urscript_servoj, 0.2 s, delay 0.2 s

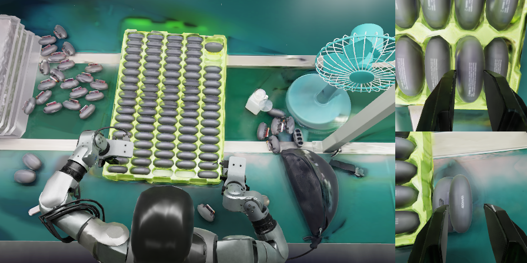R joints -16 -36 7 -38 99 56 -79, 240 -167 61, 61 -11 -79, -12 -99 5, 31. L joints -67 75 -65 7 -15 19 -71, 272 219 48, -4 -22 -97, -100 0 4, 24. Camera 13 -45 1083, 33 0 -94, 5 -100 1
servoj([-0.2738, -0.6307, 0.1261, -0.6679, 1.7232, 0.9818, -1.3736]) # right
rq_move(158) # right
servoj([-1.1715, 1.3167, -1.1371, 0.1243, -0.2589, 0.3242, -1.2358]) # left
rq_move(181) # left

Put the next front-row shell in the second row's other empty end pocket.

rq_move(156) # right
servoj([-1.1890, 1.2344, -1.1626, 0.2514, -0.2347, 0.2840, -1.2909]) # left
rq_move(255) # left
